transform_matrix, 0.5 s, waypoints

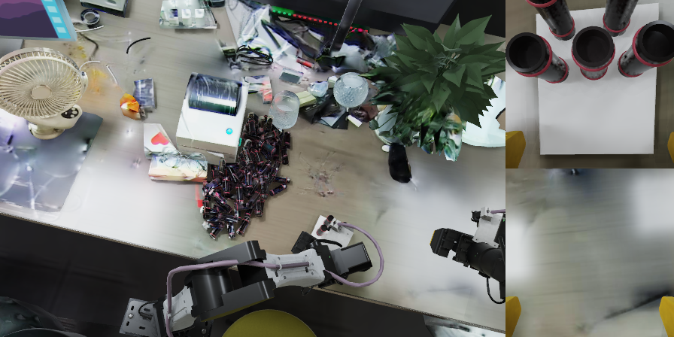R 283 -328 185, 50 -4 -87, -9 -100 -1, 93. L 241 -45 39, 47 -17 -87, -33 -94 0, 94. Camera -52 194 1026, 44 -1 -90, 18 -98 11
right matrix: 0.861 -0.093 0.499 0.283 -0.084 -0.996 -0.040 -0.328 0.501 -0.008 -0.865 0.185; gripper: 0.093
left matrix: 0.815 -0.335 0.472 0.241 -0.290 -0.942 -0.168 -0.045 0.501 0.000 -0.865 0.039; gripper: 0.094

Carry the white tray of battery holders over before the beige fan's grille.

right matrix: 0.862 -0.093 0.499 0.283 -0.084 -0.996 -0.040 -0.328 0.501 -0.008 -0.866 0.185; gripper: 0.094
left matrix: 0.817 -0.342 0.465 0.240 -0.297 -0.940 -0.169 -0.044 0.495 -0.001 -0.869 0.015
